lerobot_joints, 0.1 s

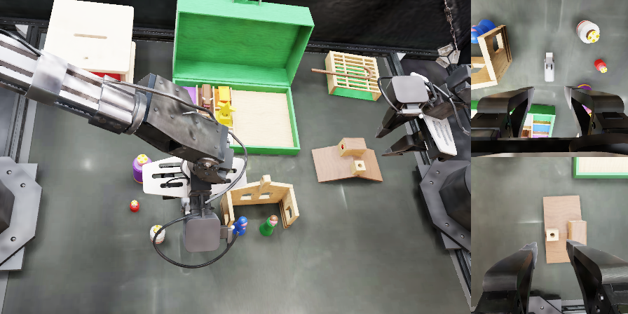R joints -20 -31 46 8 55 -24, 67 -221 151, 0 34 -94, 100 1 0, 32. L joints -5 6 23 13 64 76, 17 124 82, 17 1 -99, -7 100 0, 38. Camera -260 191 700, 46 -21 -86, -10 -98 19
{"right_j1.pos": -19.5, "right_j2.pos": -31.2, "right_j3.pos": 46.4, "right_j4.pos": 7.6, "right_j5.pos": 55.1, "right_j6.pos": -24.1, "right_grip.pos": 60, "left_j1.pos": -4.8, "left_j2.pos": 6.1, "left_j3.pos": 23.4, "left_j4.pos": 12.6, "left_j5.pos": 63.7, "left_j6.pos": 75.9, "left_grip.pos": 72}

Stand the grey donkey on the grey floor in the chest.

{"right_j1.pos": -19.5, "right_j2.pos": -31.2, "right_j3.pos": 46.4, "right_j4.pos": 7.6, "right_j5.pos": 55.1, "right_j6.pos": -24.1, "right_grip.pos": 59, "left_j1.pos": -4.7, "left_j2.pos": 6.4, "left_j3.pos": 23.6, "left_j4.pos": 12.6, "left_j5.pos": 63.5, "left_j6.pos": 75.8, "left_grip.pos": 72}
